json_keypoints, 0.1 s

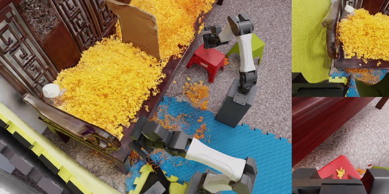R 318 -663 202, 45 -51 -73, -74 -67 1, 40. L 337 316 569, 75 2 -66, 2 -100 0, 73. Camera 149 631 1592, 23 -45 -86, -89 -46 0
{"right": {"points": [263.6, -602.4, 289.7, 340.3, -643.1, 201.6, 295.8, -683.4, 201.9]}, "left": {"points": [247.1, 314.0, 648.9, 338.0, 269.3, 569.5, 336.1, 362.5, 569.5]}}

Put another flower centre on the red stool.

{"right": {"points": [250.4, -571.6, 358.2, 331.2, -608.9, 270.2, 278.6, -656.6, 270.8]}, "left": {"points": [247.2, 314.0, 648.9, 338.0, 269.3, 569.4, 336.1, 362.5, 569.4]}}
